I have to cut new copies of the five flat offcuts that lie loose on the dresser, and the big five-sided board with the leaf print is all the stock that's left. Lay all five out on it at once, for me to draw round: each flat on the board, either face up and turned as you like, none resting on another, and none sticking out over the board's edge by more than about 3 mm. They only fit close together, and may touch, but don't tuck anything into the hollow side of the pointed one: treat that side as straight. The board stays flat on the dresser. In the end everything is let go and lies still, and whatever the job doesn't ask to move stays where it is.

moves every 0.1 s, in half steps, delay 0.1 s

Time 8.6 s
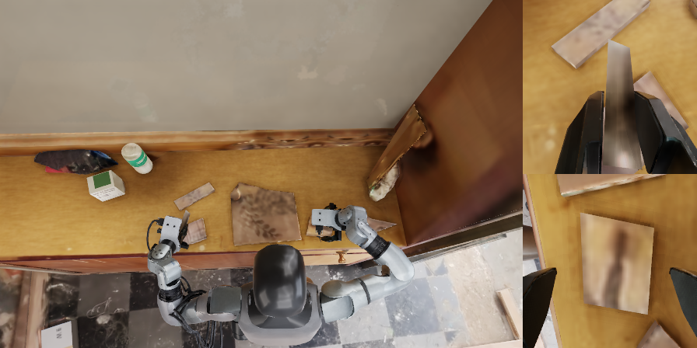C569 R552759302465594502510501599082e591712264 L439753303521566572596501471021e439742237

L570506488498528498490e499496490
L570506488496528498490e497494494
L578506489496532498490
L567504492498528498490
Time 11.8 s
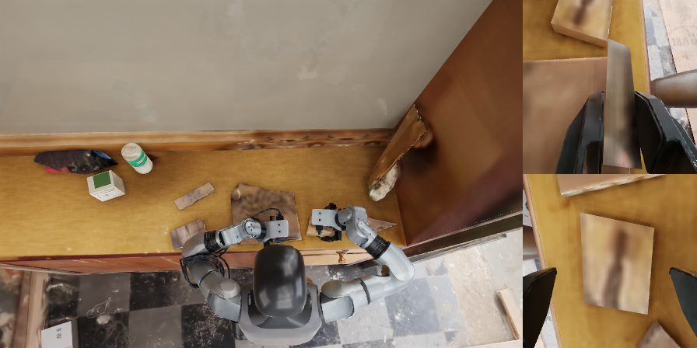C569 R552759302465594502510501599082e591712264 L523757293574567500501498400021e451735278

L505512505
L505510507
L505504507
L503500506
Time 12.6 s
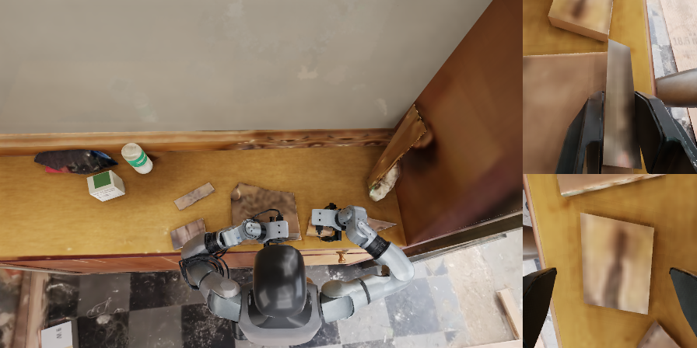C569 R552759302465594502510501599082e591712264 L523759293574567500501498400021e451736277

L503498504
L502498502
hold
hold
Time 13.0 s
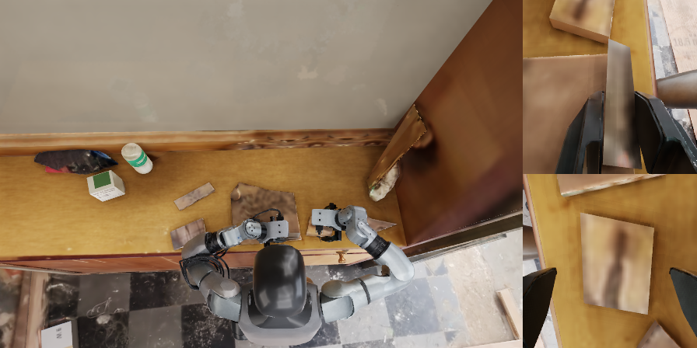C569 R552759302465594502510501599082e591712264 L524759294575567500501498400021e451736277

hold
R501506504 L501508504
R503514508 L501518506502500502490
R503522508 L501526506
R503528506 L500528500
R502532502 L500522498
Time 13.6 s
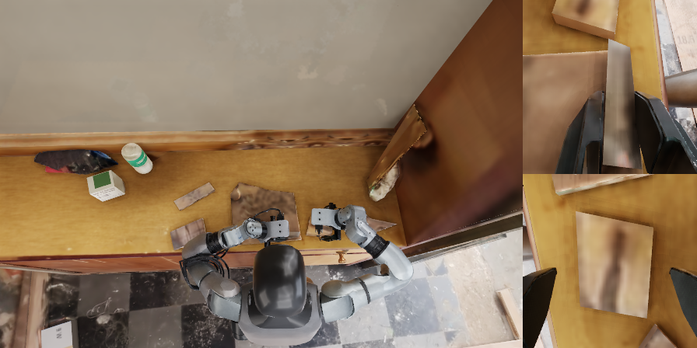C569 R552761303465594502510502599082e591713264 L524762295574567501502500400021e451737277

R502532502 L500516498
R502530502 L500510498
R500528502 L498508498
R500522500 L498506498
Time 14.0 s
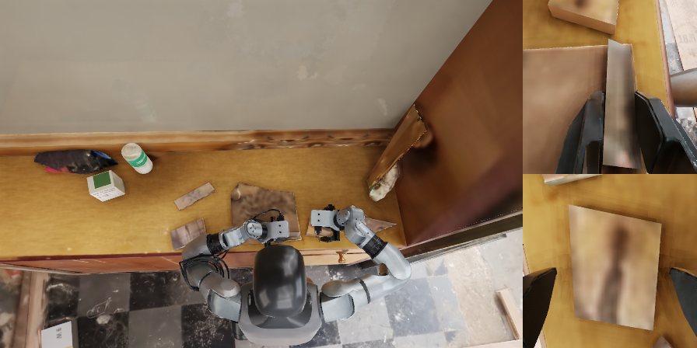C569 R552766303465594502510502599082e590715264 L524764295574567501502500400021e451738276

R500518500 L498504498
R500510500 L498504498
R500506500 L498504498
R500504500500498500473 L500504498498500500514
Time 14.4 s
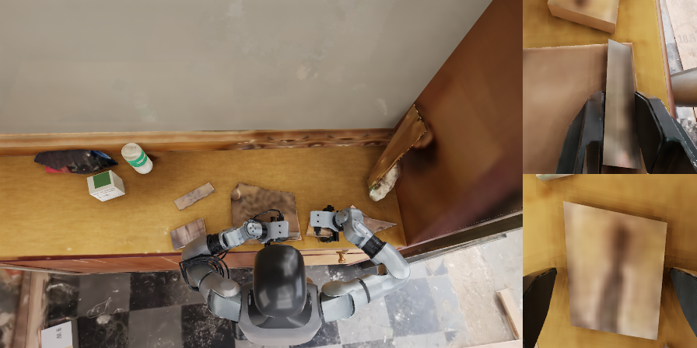C569 R552769303465594502510501599082e590716264 L524764295574567501501500400021e451738276

R500504500500498500473 L500502500498500500514
R500504500500498500485 L500500500500500500510
R498502500500498500491
R498502500500498500491
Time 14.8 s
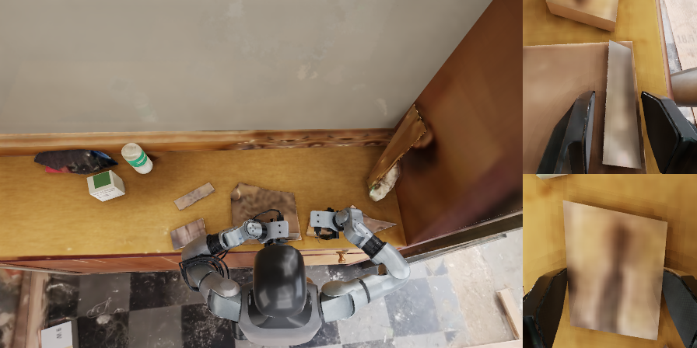C569 R552769303465594502510501600065e590716264 L524765295574567501501499400033e451738276

R498502500500498500491
hold
R498492500 L500488500
R500482500 L500474500
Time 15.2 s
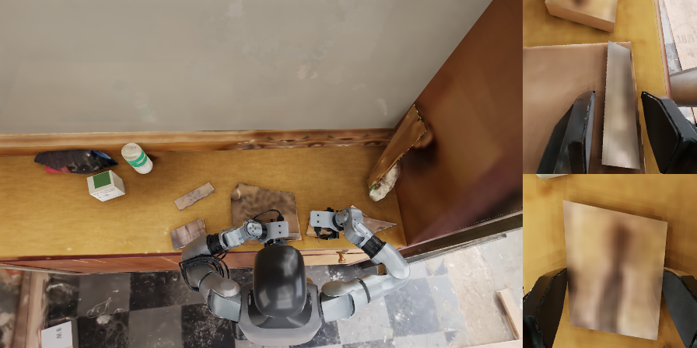C569 R552769303466594502509501600065e590716264 L524765294574567501501500400033e451737276

R500462500 L500456500
R500442500 L502448498
R496456498 L500464496
R496478498 L500484496
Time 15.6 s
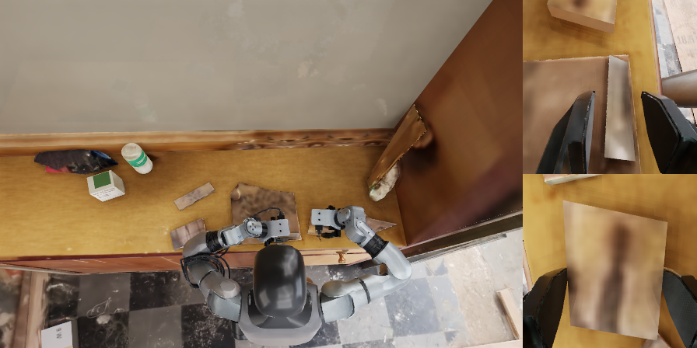C569 R552763304466594502509501600065e590714264 L524758295574567501501500400033e452735279

R498492498 L500494498
R500492500 L502496500
R500492500
R500494500 L502496500
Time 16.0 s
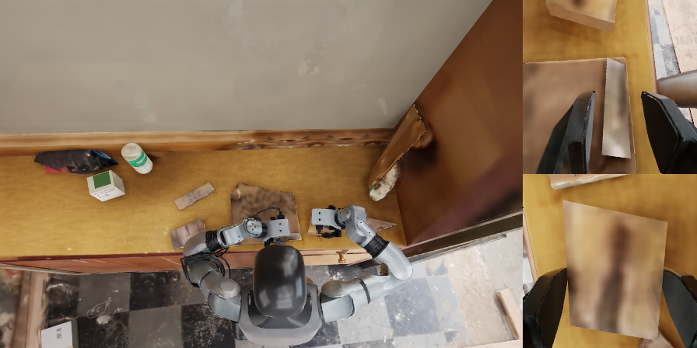C569 R552762303466594502509501600065e591713264 L524757294574568501501500400033e452735279

R500496500
R500496500
hold
hold
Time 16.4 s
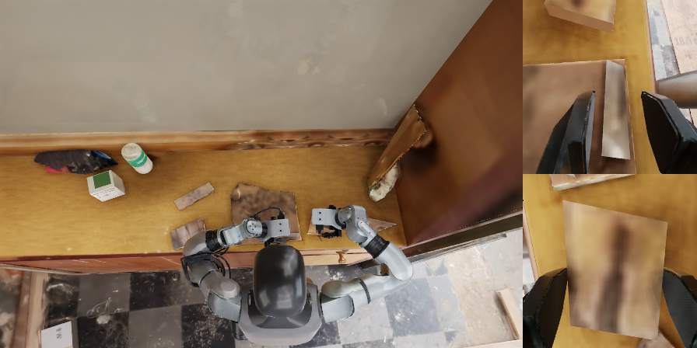C569 R552761303466594502509501600065e591713264 L524757294574567501501500400033e452735279

hold
hold
L484486500500498504540
L468472500499496510540
R492490499 L442472499498492516534
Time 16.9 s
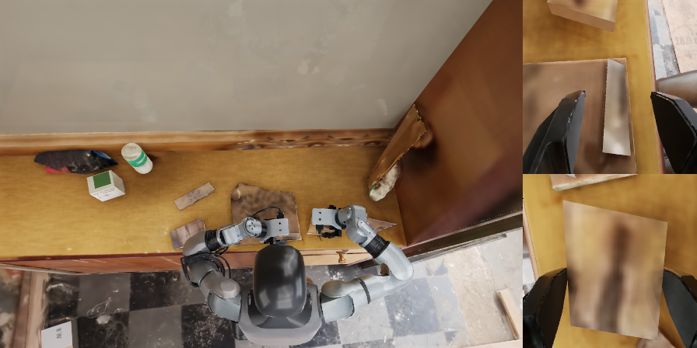C569 R552761303466594502509501600065e591713264 L522755295573568501502500400057e452733279

R486480498 L426482497497490522515
R480474498 L416488496497490524506e447440473
R486484496 L446492495498494516500e460448479
R466490496498496502490 L446498493494494513500
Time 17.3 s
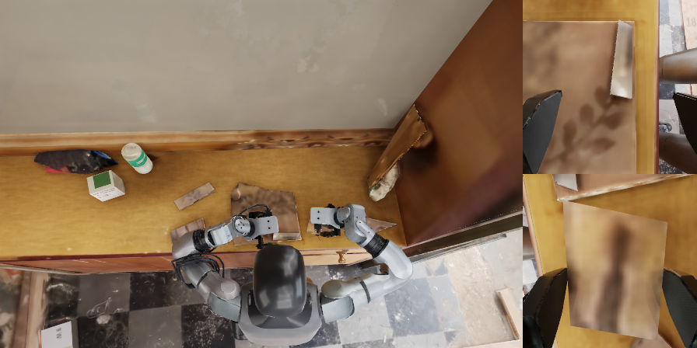C569 R550758304466594503509500600065e590712266 L509751296563577507509501400082e445726277

R446490493498492502490 L443502489492494515500
R431490491498490500490 L420500496495490522500
R459498491 L448498500498494516500
R459504491499498496490 L445500503500494516500
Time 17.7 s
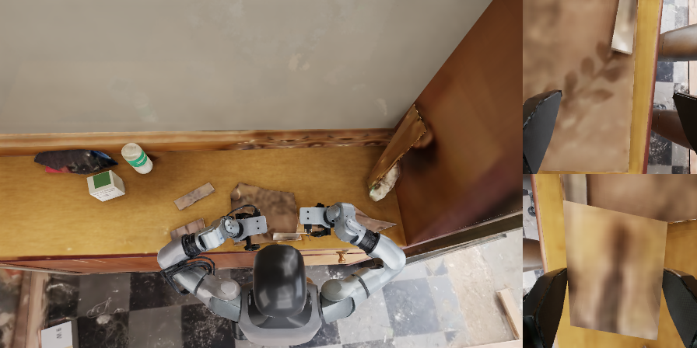C569 R540754303464593501503500600065e586713272 L498751294554584506514499401082e439718271

R450506494499498496490 L433502502498492518500e477458457
R432504494500492498490 L415504504495488524500e475452444
R460506497 L445504501496494516500
R458506497500498498490 L445504501494494515500
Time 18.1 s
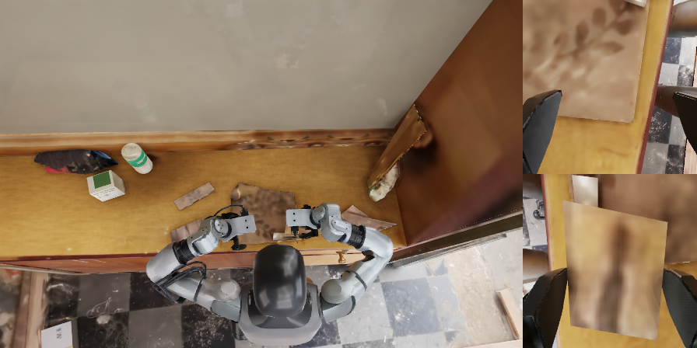C569 R530754301464593498499502600065e579714280 L486751295544589508518500402082e435711264

R448504498500496498490 L431504502494490517500
R430504495500492498490e438498543 L413502503495486524500
R458506501 L441504503496492516500
R458508495498498498490 L439506503496492518500
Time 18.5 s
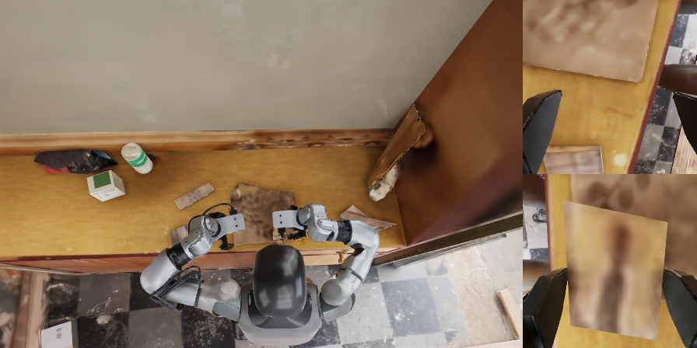C569 R520754300464593498495501600065e571715286 L475751295534594507523499403082e434706258

R446508495498496498490 L427506501494490519500
R430504493500492498490 L409506503493486525500
R456504501 L435506502494492517500
R457508503502498498490 L435508502494492517500
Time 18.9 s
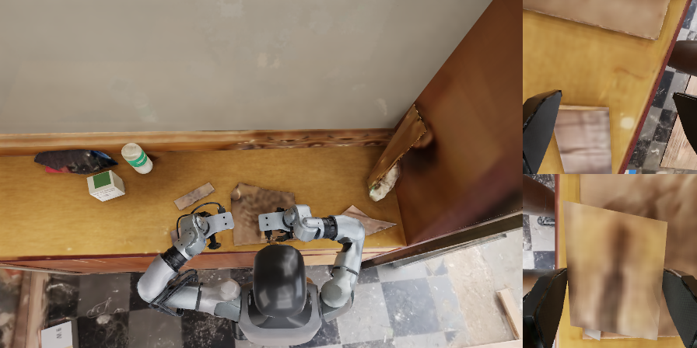C569 R510755298465594495491502600065e562716290 L464751295523597506528499404082e433704254

R447512504502496498490 L426510499491490521500
R436512500502494500490 L415510500491486523500
R455510505 L434508500494490519500
R477510507e481492504 L444514499494492515500
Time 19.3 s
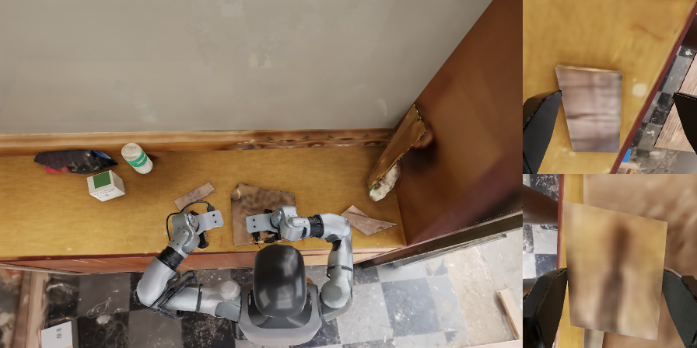C569 R502757297466594493488504599065e553717292 L453752295513599503533498406082e433703252

R491512507e496490501 L452520498494494513500
R496512498 L454522498495492511500
R495510495 L460518499497494510500
R496508500 L466514498497494510500
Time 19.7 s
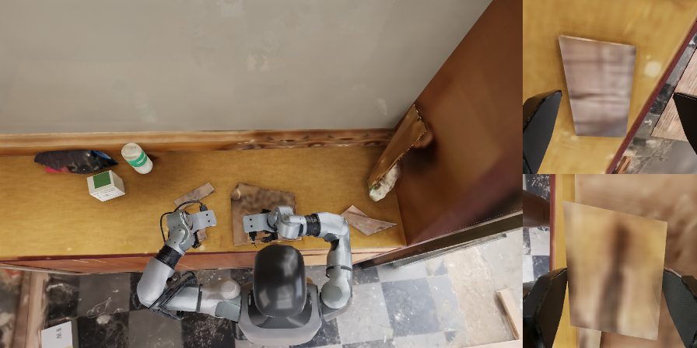C569 R500758298466594494489502599065e552716292 L446755295507600500536497407082e433703252

R496508500 L470512496497496510500
R494508499 L474510497497496508500
R496506500 L476510497497496506500
R494506499 L478510497497496506500
